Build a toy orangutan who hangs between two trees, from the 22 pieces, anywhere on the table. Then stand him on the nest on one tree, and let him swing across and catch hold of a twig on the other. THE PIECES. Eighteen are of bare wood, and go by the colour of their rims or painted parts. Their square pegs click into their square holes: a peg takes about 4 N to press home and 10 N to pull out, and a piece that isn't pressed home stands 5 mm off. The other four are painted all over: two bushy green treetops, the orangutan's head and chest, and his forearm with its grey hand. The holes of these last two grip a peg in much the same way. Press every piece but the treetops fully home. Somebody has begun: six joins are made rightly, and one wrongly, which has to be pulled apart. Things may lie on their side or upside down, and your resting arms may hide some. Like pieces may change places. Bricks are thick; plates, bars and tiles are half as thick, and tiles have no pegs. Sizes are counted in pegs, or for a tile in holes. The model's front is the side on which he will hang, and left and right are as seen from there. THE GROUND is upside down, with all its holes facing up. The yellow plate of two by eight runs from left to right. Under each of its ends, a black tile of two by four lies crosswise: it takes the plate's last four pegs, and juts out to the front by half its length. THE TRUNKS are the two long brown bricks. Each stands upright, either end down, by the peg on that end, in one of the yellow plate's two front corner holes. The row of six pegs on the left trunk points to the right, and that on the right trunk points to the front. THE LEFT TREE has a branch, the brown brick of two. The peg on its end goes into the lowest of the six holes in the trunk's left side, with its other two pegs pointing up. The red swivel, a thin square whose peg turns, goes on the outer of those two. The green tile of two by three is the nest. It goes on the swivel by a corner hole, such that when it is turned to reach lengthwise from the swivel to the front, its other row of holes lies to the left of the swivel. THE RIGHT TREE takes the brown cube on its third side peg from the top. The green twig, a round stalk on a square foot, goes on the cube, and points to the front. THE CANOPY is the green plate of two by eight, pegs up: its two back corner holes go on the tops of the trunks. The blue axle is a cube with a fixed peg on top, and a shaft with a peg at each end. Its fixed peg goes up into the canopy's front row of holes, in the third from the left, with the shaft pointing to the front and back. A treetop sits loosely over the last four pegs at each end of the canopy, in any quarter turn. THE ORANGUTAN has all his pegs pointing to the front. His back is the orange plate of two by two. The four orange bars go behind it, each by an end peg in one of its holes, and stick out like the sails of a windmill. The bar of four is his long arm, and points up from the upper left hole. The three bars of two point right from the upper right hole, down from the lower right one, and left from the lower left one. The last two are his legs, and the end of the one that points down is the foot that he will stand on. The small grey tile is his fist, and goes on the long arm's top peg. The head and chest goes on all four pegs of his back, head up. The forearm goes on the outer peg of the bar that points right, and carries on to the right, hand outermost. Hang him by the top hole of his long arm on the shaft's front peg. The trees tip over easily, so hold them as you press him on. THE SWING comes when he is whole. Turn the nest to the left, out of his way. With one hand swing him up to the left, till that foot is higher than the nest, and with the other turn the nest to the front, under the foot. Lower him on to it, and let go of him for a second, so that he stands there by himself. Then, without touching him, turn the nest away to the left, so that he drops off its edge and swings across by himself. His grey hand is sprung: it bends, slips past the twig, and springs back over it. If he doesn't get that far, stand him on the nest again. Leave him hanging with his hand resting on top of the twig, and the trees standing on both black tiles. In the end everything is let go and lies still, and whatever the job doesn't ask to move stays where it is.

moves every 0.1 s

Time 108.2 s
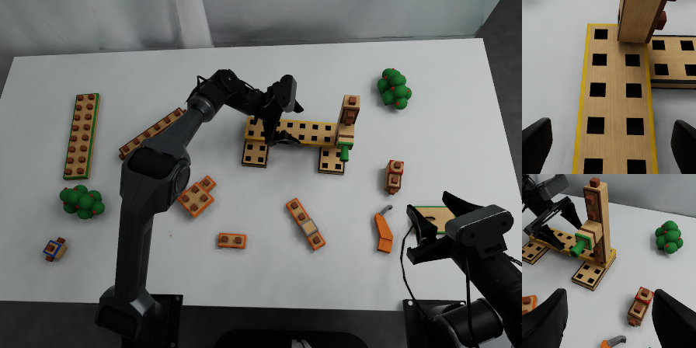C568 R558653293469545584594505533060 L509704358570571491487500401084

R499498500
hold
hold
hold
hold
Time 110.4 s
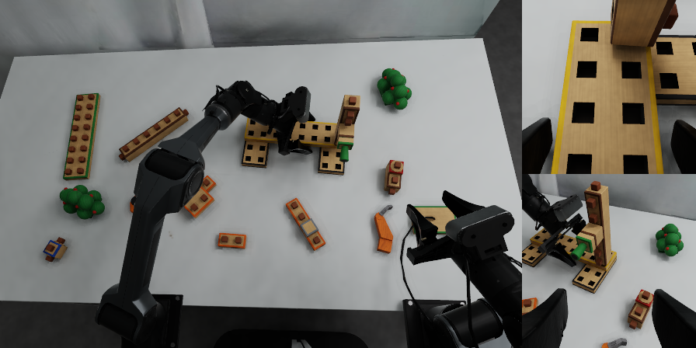C568 R558653293468543584594505533060 L516712356569571490486500401084

L501500503
hold
hold
hold
hold
L500500500499500500460
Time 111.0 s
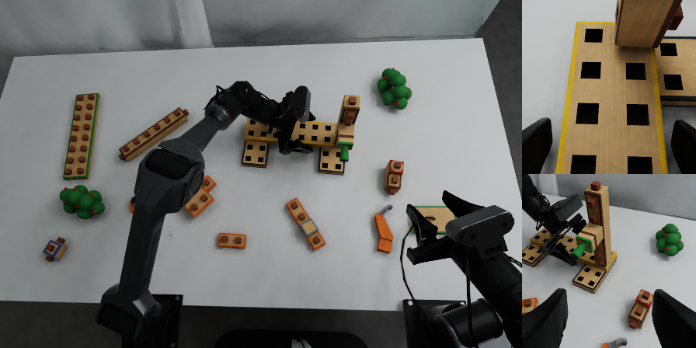C568 R558653293468543584594505533060 L517712357570571491487500401077

L500500500499501500460
L500500500499501500460
L499500499500500500460
L499500499500500500460
L499500499499500500460
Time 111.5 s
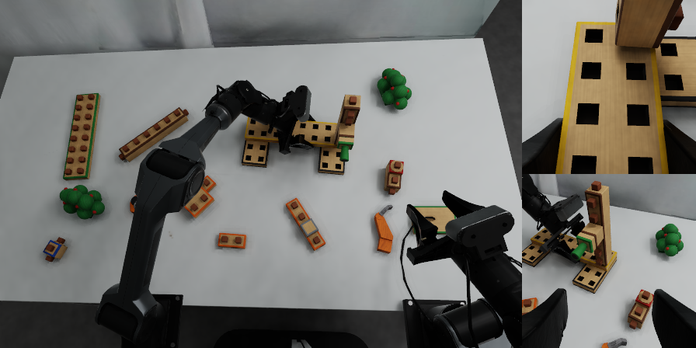C568 R558653293468543584594505533060 L517712357570571490486500401063

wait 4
L500486499500499500490
L500473499500497500490
L501468501500490498490
L504463504501484497490
L504465508503479496490
L504469509504476495490
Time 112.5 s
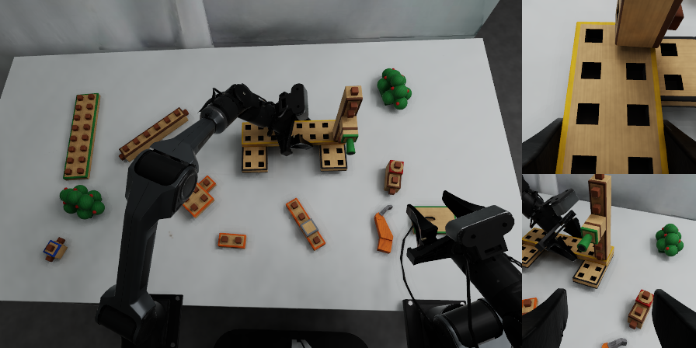C568 R558653293468543584594505533060 L515708355569572500503497400063

L499475508504475496490
L494479507504475497490
L494485507504480497490
L496488508504486497490
L499489508504491498490
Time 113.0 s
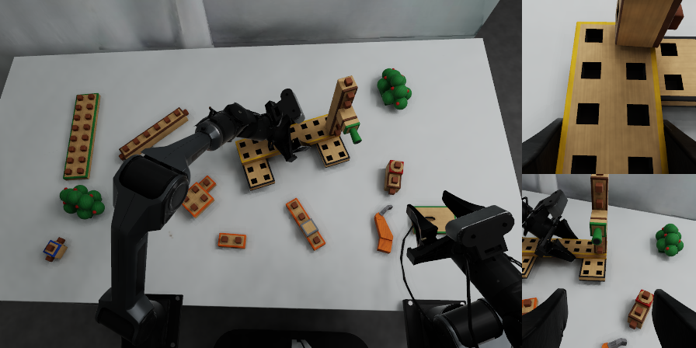C568 R558653293468543584594505533060 L511710355566573518530496405063

L500488507505494498490
L502486507505496498490
L502486507506496498490
L501487507505496498490
L500489507505495498490
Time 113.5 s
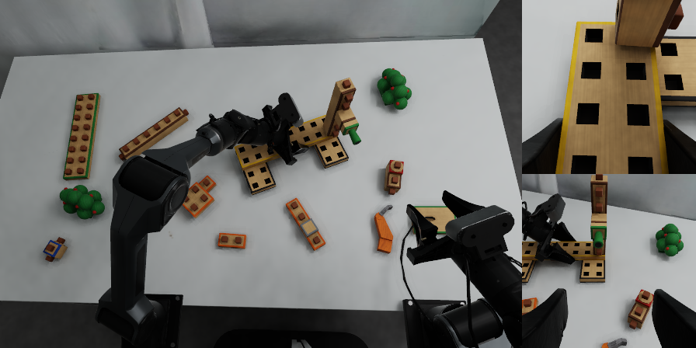C568 R558653293468543584594505533060 L510712355565573522534497406063

L500489507504496499490
L500489507504497499490
L500488507503498499490
L500488507503498499490
L500488508503498499490
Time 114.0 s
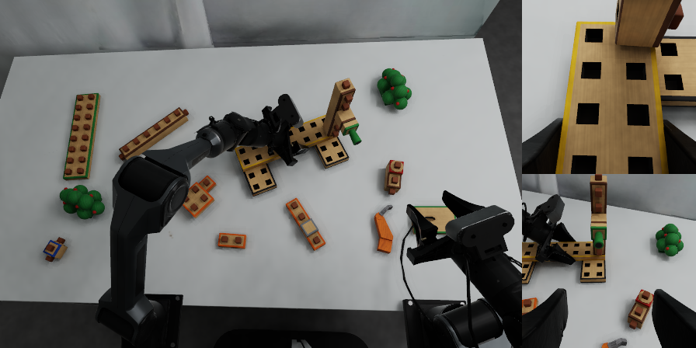C568 R558653293468543584594505533060 L510712355565572523536498407063

L500488508503498499490
L501488507503498499490
L502489504
L502491503
L502494501
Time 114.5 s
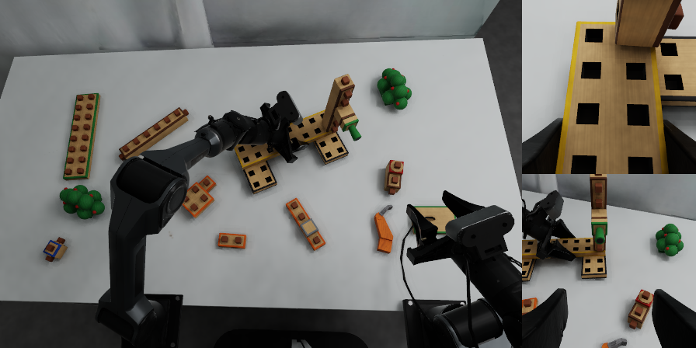C568 R558653293468543584594505533060 L510710356565572526538500407063

L502496501
L502498500
L502498500
L502498500
L501498500
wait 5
L501503499
L501506499
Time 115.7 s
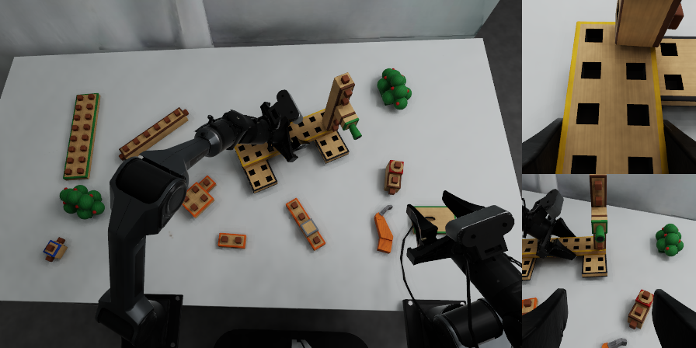C568 R558653293468543584594505533060 L510709357565571527538500408063

L501509499
L501513499
L500516498
L499516497
L499514497
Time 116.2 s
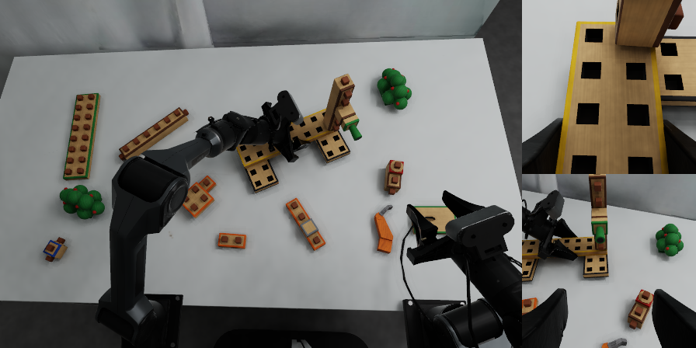C568 R558653293468543584594505533060 L511710357566570527537501407063

L498512497
L498512497498499502490
L498512497498499502490
L498512497498499502490
L498511497
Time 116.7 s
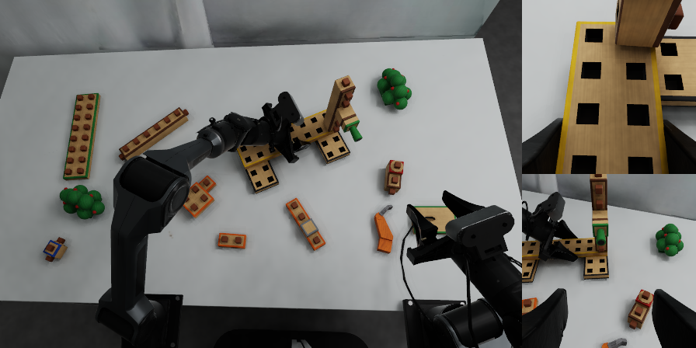C568 R558653293468543584594505533060 L511711357566570527537501407063

L498508498
L498504499
hold
hold
hold
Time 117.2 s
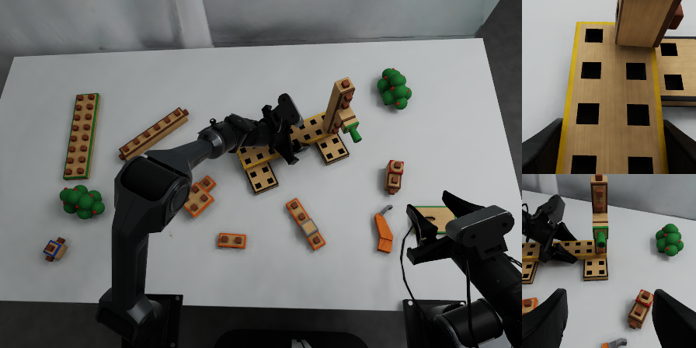C568 R558653293468543584594505533060 L510712356565571527538500407063

hold
hold
R495492509497500498493
R491484519494500497493
R487478529492499496500
R485477534491499496500
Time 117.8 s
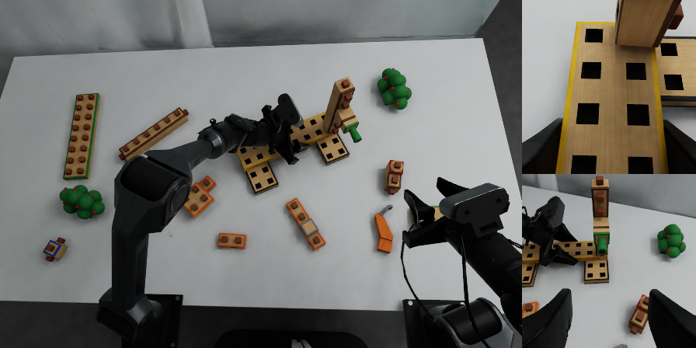C568 R555648299469550581594505533054 L510712356565571527538500408063

R484479535491499495500
R483485536490498495500
R483490538490499495500
R482494539490498496500
R482499539490498496500
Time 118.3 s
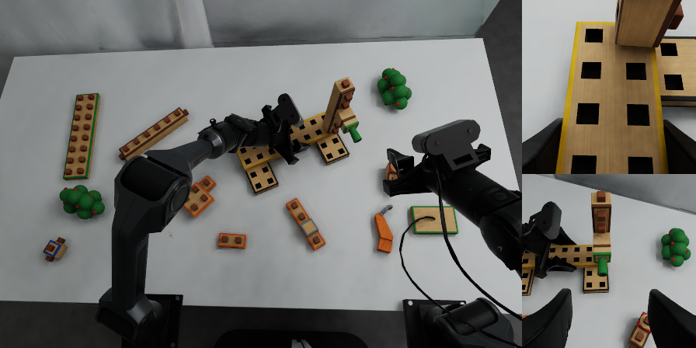C568 R549643315471562573594503534054 L510712356565571527538500408063

R481502539491498496500
R482505539491499496500
R483509539491499496500
R483511538492498496500
R482513537492498496500
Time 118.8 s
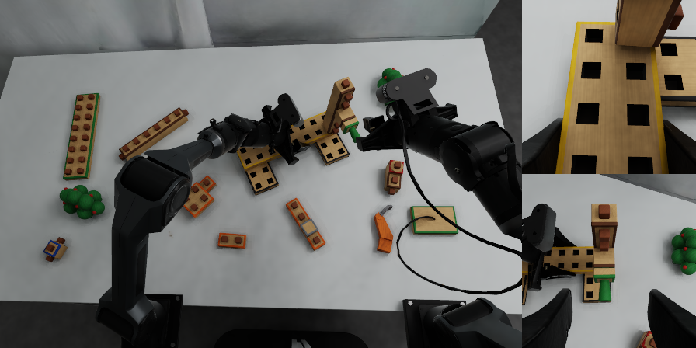C568 R542648332474573564594503535054 L510712356565571527538500408063

R483517536492498496500
R483519534492498496500
R484519531493498497500
R488514522495499498500
R490513517496499498500
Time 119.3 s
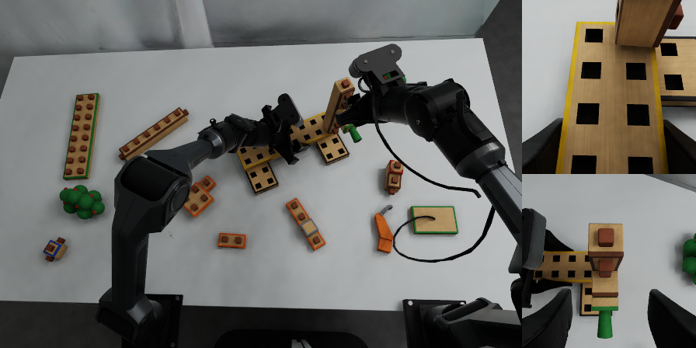C568 R536656345476579556593502536054 L510712356565571527538500408063

R492512514497499498500
R492512513497499499500
R493511511
R493508509498499499500
R494505508
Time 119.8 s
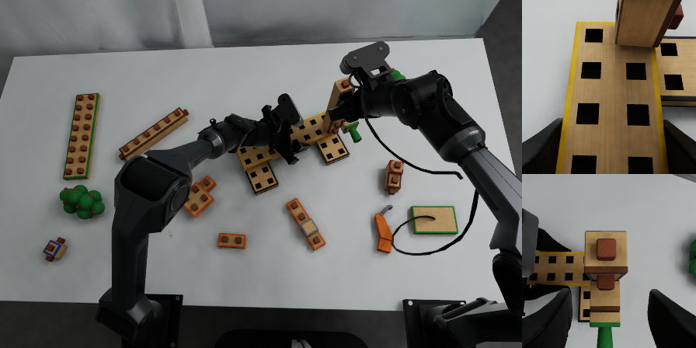C568 R535661349477582553593503536054 L510712356565571527538500408063

R494504508
R495504508
R494504508499499499500
R494503508
R495501506
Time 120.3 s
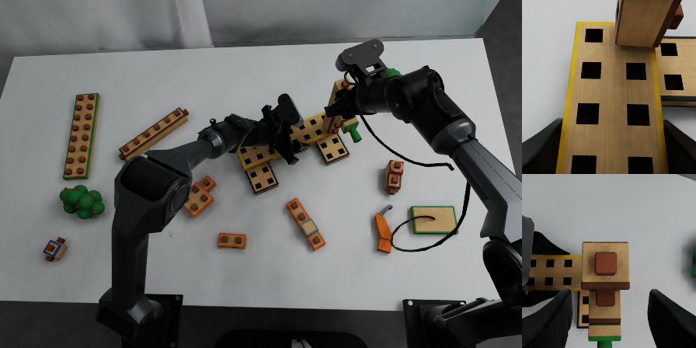C568 R533663352478583552593503536054 L510712356565571527538500408063

R497500503
R497499501
R498499501
R498499501
R497499501
R498499501
hold
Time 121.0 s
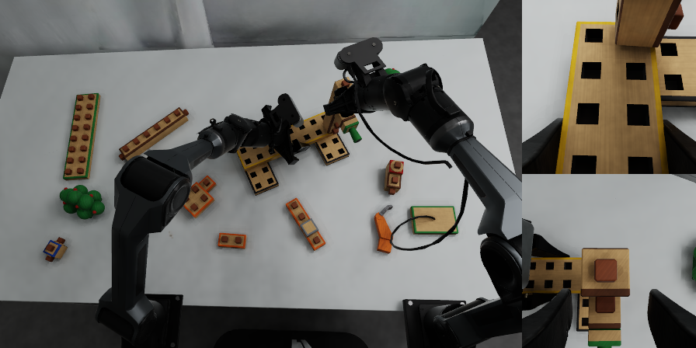C568 R533663353477582552593502536054 L510712356565571527538500408063

hold
hold
hold
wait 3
R498507504
R495514508
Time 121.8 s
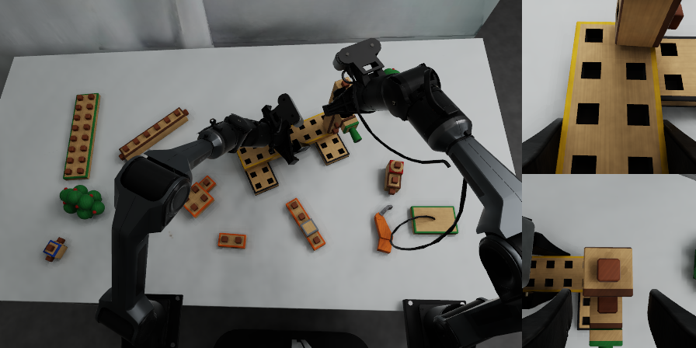C568 R533664353478583551593502537054 L510712356565571527538500408063

R494517511
R494516512
R495512511
R497506508
R498504507
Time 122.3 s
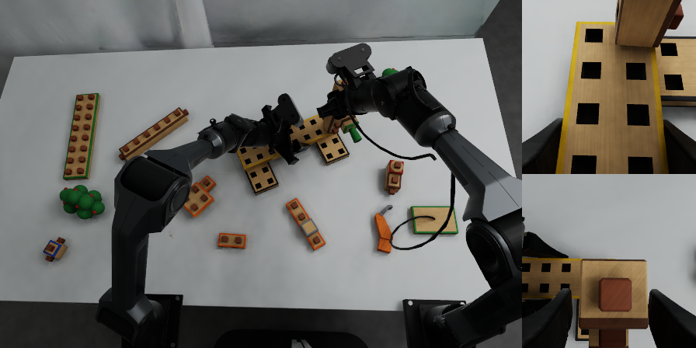C568 R531671356478584550593502537054 L510712356565571527538500408063

R498504507
R497505507
R497505507
R497505507
R498503507
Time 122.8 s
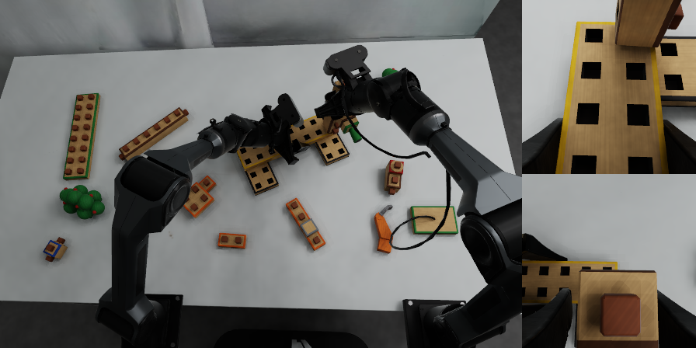C568 R530674357478584550593502538054 L510712356565571527538500408063

R499501506
R499499504
R500498503
R500498503
R500498503
R501498503
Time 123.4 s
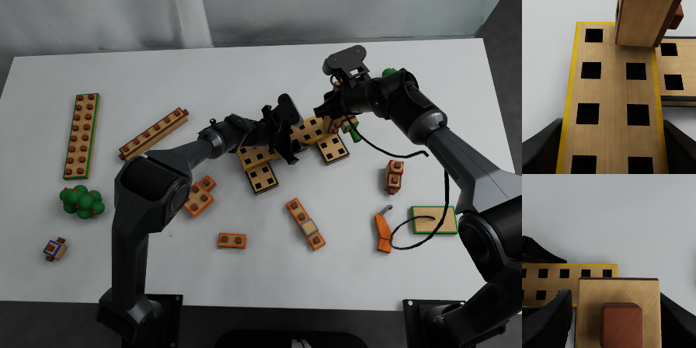C568 R529674358477583550593502538054 L510712356565571527538500408063

R500498502
hold
hold
R500500500500500500460
R500500500500500500460
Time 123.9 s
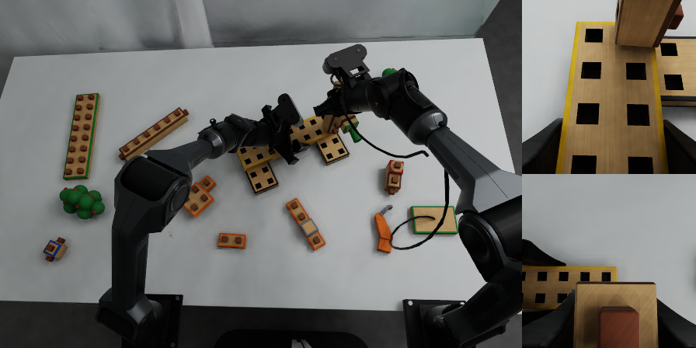C568 R530674359478583551593502537035 L510712356565571527538500408063

R500500500500500500461
R500500500500500500470
R500500500500500500470
R500500500500499500470
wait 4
R499500502498500499490
R497500504496500497490
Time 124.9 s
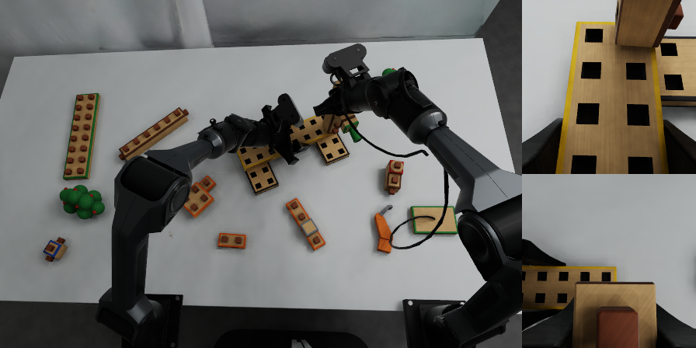C568 R529674359478584550593502537031 L510712356565571527538500408063

R497500504497500497490
R496500504496500497490
R495500504496500496490
R496500503497500497490
R498500501
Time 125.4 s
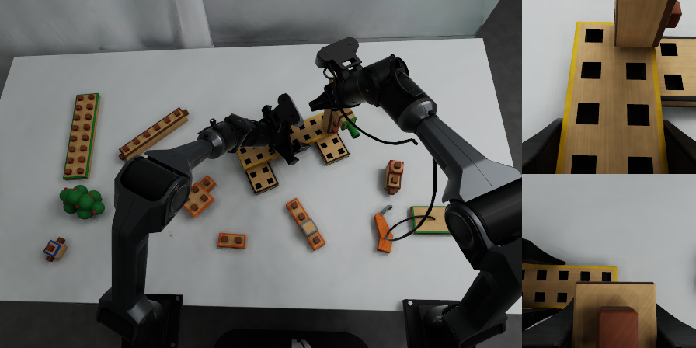C568 R528674361481587546592500539031 L510712356565571527538500408063

hold
hold
hold
hold
hold
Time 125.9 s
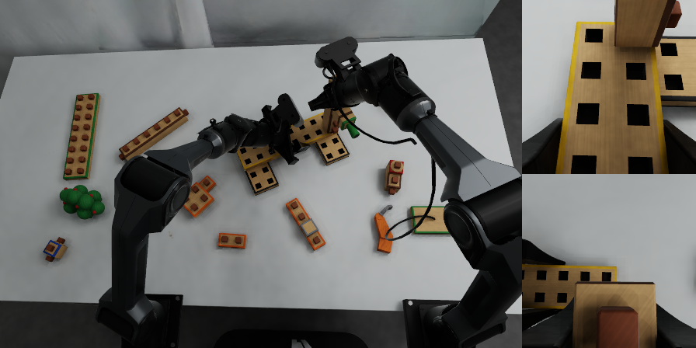C568 R528674361481587546592500538031 L510712356565571527538500408063

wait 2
R500502500
R500505500
R503518493495499498490
R506531487490500496490
R507533485489500495490
R510544478485500493490
R514555470480500491490
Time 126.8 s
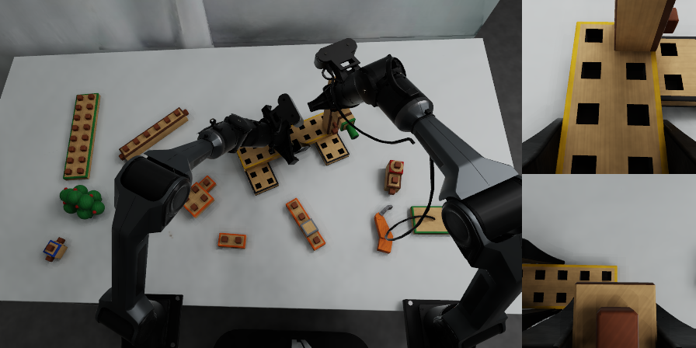C568 R528675361482587545593500538031 L510712356565571527538500408063

R514552469480500491490
R513551470481499492490
R513549471481499492490
R513549471481499492490
R513549471481499492490
R510537479486499494490
R507526485491499496490
R506521489493499496490
R505519490494499497490
R504514492496499498490
R503509494497499498490
R503507494497499498490
R502504495498499499490
R502502496
R501499497500499499490
R501497498
R501494499501499500490
R500493500
R500493500
R500493500
R501493500
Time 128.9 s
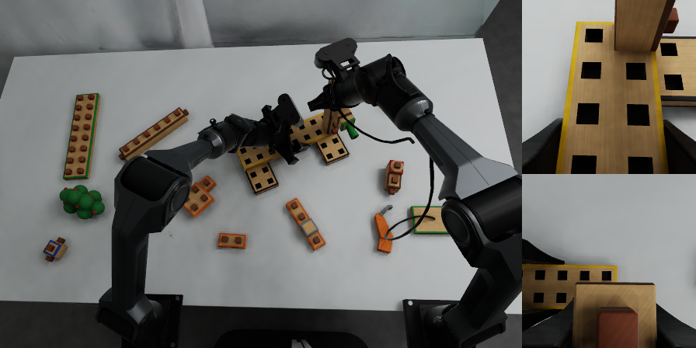C568 R528675361482587545593500537031 L510712356565571527538500408063

R500493499
R501493500
R501494500
R500494500
R500495500
R500495500
R500495500
R500496500
R500496500
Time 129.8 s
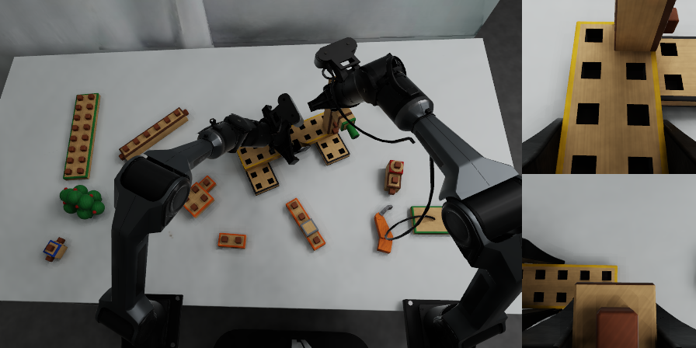C568 R528675361482588545592500538031 L511712356566571527538499408063

R500497500
R500498500
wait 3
R500499501501500501522 L500502500500500501530
R500499501501500501522 L500501499500500501530
R500499501501500501518 L500501499500500500524
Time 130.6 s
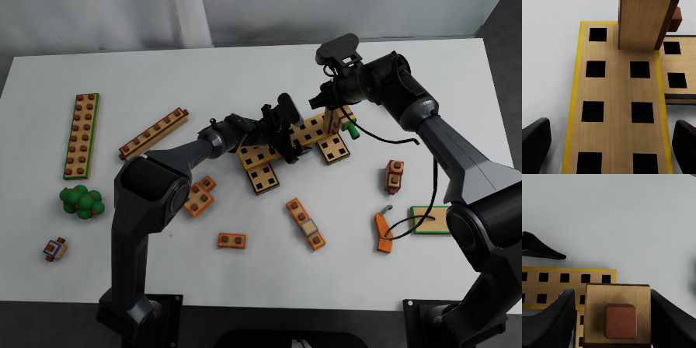C568 R528670361481586548592499540050 L510712357564571528538501408088

R500509500 L501501498499501500506
R500515499496502499500 L502500498
R500515499496502499500 L502500498
R501512499497501499500 L502500499
R502502496 L497494497
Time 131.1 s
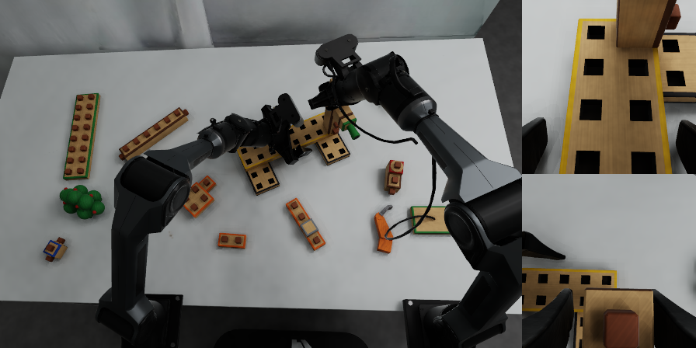C568 R528672361481586547592499539052 L510712356564572527538501407091

R504493492 L492489496
R506484488 L485481493
R508475484498501500500 L480474491
R509471481 L482470483501504500500
R509469481 L487469475501509501500
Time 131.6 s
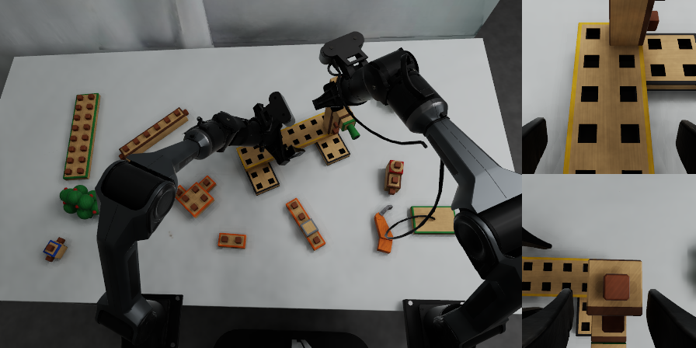C568 R530666357482587545592499539052 L505705352565571525535501406091

R510465478501501501500 L501477469502514503500
R512462475502501501500 L512486468502516504500
R512466476503501501500 L515493472502515504500
R514473472503501502500 L517496471501515504462
R516477468504501503500 L517495471502516504462
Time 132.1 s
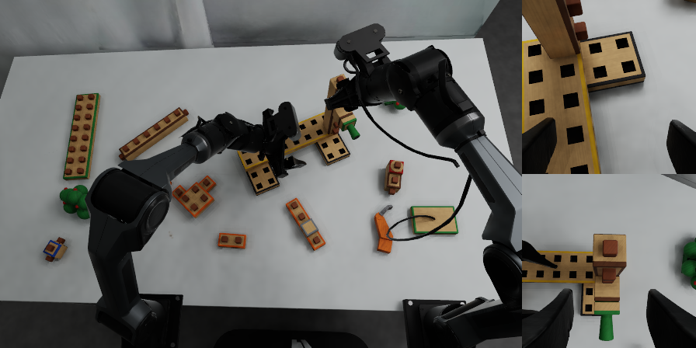C568 R534652347480584550592499538052 L509701341566575512515503401069

R518478465505501503500 L517494472502516505476
R513483477505501503500 L512493482502511503494
R513485477506502503500 L511493483503510503500
R515486472507502504500 L511493481503512503500
R518485466508502504500 L513493476503514504500
